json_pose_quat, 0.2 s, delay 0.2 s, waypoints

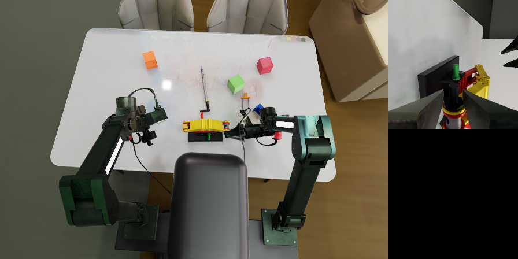R 341 -81 73, -3 92 -38, -1 38 92, 26. L 351 248 153, 37 -19 -91, 87 42 27, 60. Camera 46 49 949, 34 2 -94, 3 -100 -1
{"right": {"position": [0.341, -0.081, 0.073], "rotation": [0.010, 0.014, -0.832, -0.554], "gripper": 0.026}, "left": {"position": [0.351, 0.248, 0.153], "rotation": [0.211, 0.538, 0.815, 0.025], "gripper": 0.060}}

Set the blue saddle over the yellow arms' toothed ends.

{"right": {"position": [0.374, -0.146, 0.084], "rotation": [0.038, -0.098, -0.883, -0.458], "gripper": 0.050}, "left": {"position": [0.351, 0.249, 0.153], "rotation": [0.214, 0.535, 0.817, 0.028]}}
